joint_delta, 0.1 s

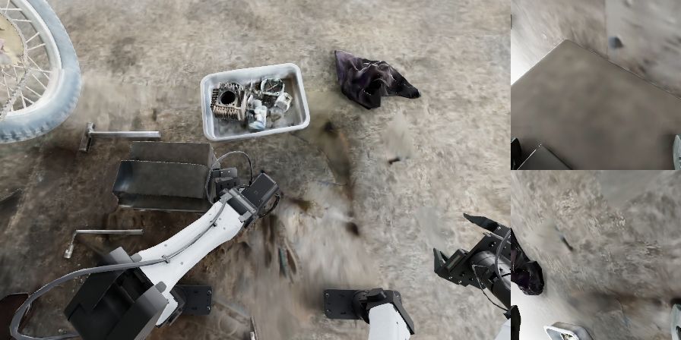R joints -60 56 51 -59 -26 62, 174 -406 189, 57 -13 -81, -72 39 -57, 97. L joints -42 101 57 -42 -48 41, 308 148 77, 52 53 -67, -80 3 -60, 97. Camera 157 3 726, 30 5 -95, 1 -100 -5

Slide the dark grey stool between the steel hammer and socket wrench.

R500500500500500500501 L558455457516439533501
